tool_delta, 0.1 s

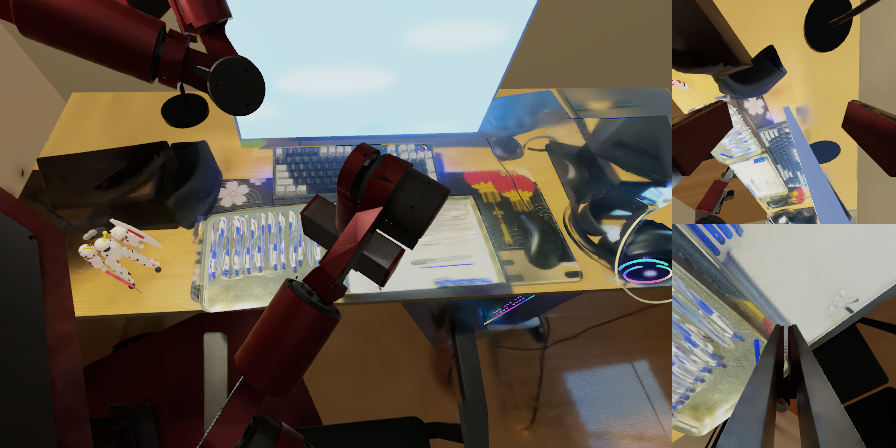R 43 558 234, 2 100 3, 81 0 -59, 3. L -269 351 552, 1 100 1, 23 -1 97, 92. Camera 614, 3 86 50, 100 -4 0

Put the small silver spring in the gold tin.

R454455503500500501497 L502501500500500500499
